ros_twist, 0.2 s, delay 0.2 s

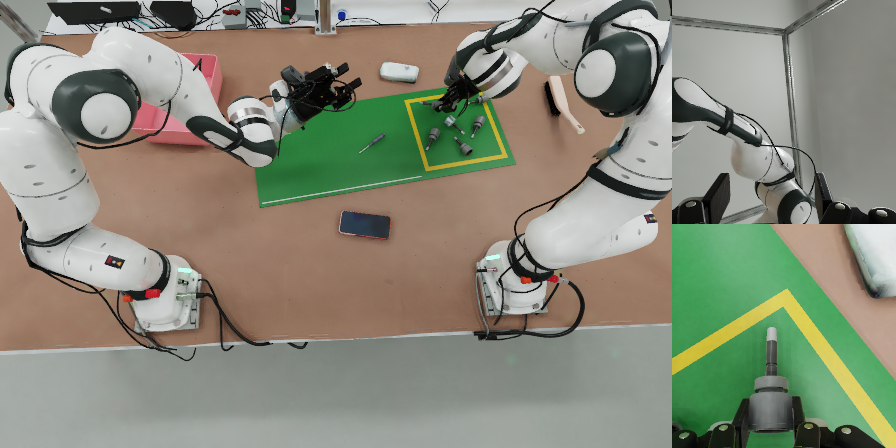R 567 -383 51, 16 39 -91, 91 -41 -1, 33. L 423 -46 366, 14 -83 54, -9 54 84, 64. Camera -174 26 1018, 31 -2 -95, -4 -100 1

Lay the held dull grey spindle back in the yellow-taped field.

right_twist: {linear: {x: 0.001, y: 0.000, z: -0.023}, angular: {x: 0.00, y: 0.00, z: 0.00}}
right_gripper: {position: 0.001}
left_twist: {linear: {x: 0.000, y: 0.000, z: 0.000}, angular: {x: 0.00, y: 0.00, z: 0.00}}
left_gripper: {position: 0.064}
